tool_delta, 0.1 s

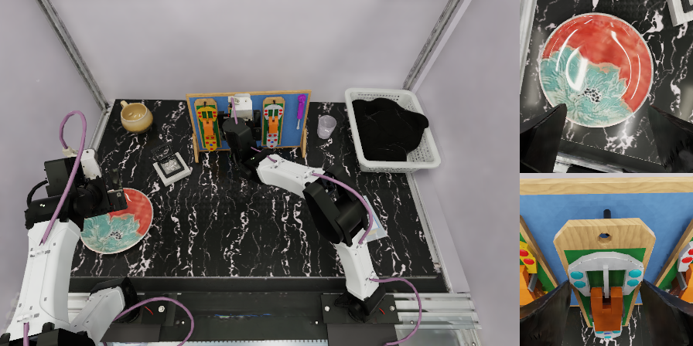R -46 709 635, -7 18 98, 100 -1 7, 68. L -391 719 356, -18 78 60, 96 1 28, 84. Camera 889, 2 84 54, 100 -2 0

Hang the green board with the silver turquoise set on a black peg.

R498503505501499499488 L500500500500500500501
